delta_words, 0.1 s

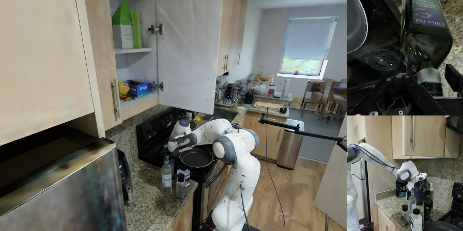R -30 764 1201, -26 86 44, -86 -1 -50, 50. Camera 1021, 0 37 93, 100 0 0

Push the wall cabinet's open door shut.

R left 1 up 5 away 4 tipaway 1 open 38
